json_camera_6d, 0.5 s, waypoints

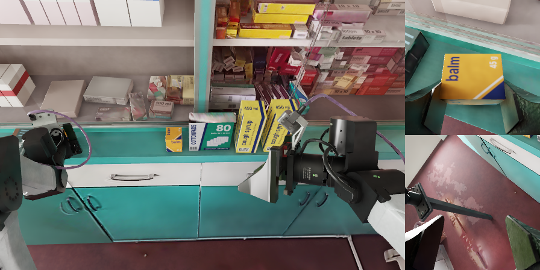R 105 91 549, -87 -7 49, 50 -19 85, 83. L -444 19 822, -34 -52 79, 94 -24 24, 64. Camera 1591, 3 -63 -78
{"right": {"position": [0.105, 0.091, 0.549], "rotation": [-0.039, -0.979, -0.198, 0.497, -0.191, 0.846], "gripper": 0.083}, "left": {"position": [-0.444, 0.019, 0.822], "rotation": [-0.069, -0.821, -0.566, 0.940, -0.244, 0.240], "gripper": 0.064}}

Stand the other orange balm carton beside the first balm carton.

{"right": {"position": [0.104, 0.102, 0.547], "rotation": [-0.054, -0.989, -0.140, 0.483, -0.148, 0.863], "gripper": 0.084}, "left": {"position": [-0.445, 0.008, 0.812], "rotation": [-0.061, -0.807, -0.587, 0.940, -0.245, 0.239], "gripper": 0.059}}
